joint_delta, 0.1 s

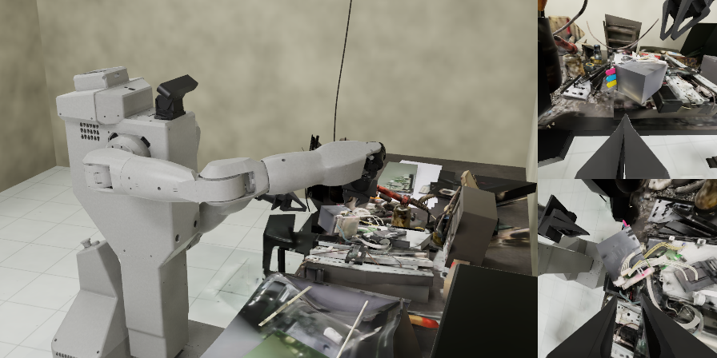R joints -96 -15 90 55 -32 -29 97, 671 75 200, -37 38 -85, 92 30 -26, 31. L joints -11 7 -9 -143 23 53 -26, 484 170 115, 97 -4 -25, -1 -99 12, 0. Torso joints -555. Base. Camera 1127 -1646 920, -37 87 -34, 92 39 0

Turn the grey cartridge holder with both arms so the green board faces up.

R500500500500500500500501 B507499500
